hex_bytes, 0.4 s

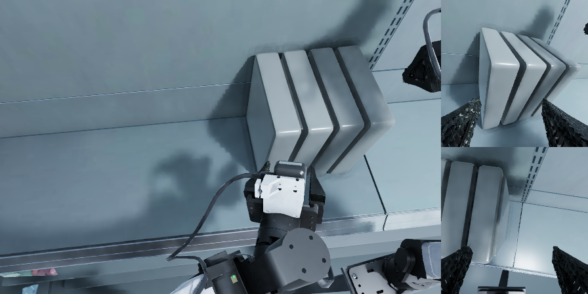R 349 364 330, -12 88 47, 97 1 25, 94. L 116 459 194, 28 19 94, 94 -24 -23, 72. Camera 677, 0 89 46, 100 0 0

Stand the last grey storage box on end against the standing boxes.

80080080080080080000081280A7E68027F980337E
